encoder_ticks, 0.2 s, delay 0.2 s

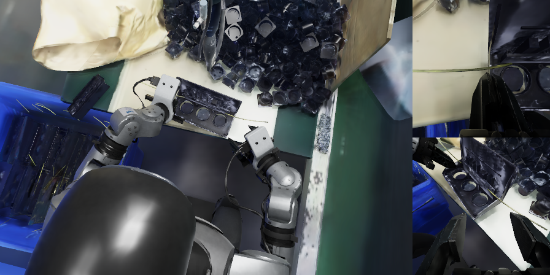R joints -1 -15 0 -25 -4 36 48, 265 -92 102, 59 63 -50, 72 -69 -1, 56. L joints -29 25 -14 -8 -55 66 39, 329 108 53, 63 -9 -77, -15 -99 -1, 2. Camera 92 -47 757, 22 6 -97, 24 -97 -1
2040,1876,2046,1762,1998,2456,2598,56,1723,2330,1889,1960,1422,2795,2491,2

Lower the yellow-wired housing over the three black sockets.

2040,1876,2046,1762,1998,2456,2598,56,1729,2331,1868,1979,1445,2764,2465,0
